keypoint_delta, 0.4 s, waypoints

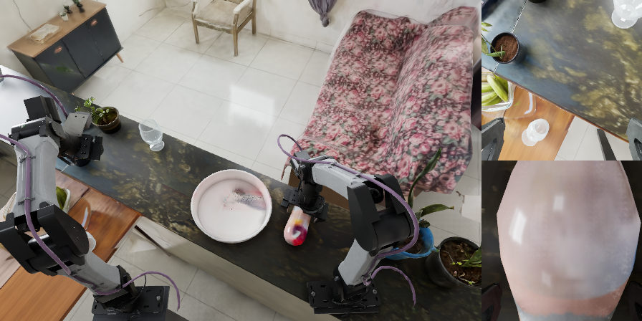R 187 870 381, -5 99 -14, 92 0 -39, 90. L -481 661 507, -12 86 50, 99 15 -3, 89. Camera 914, -1 82 57, 100 2 0

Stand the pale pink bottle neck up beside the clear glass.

R499511499501499500500499498 L501500500502501501493499500
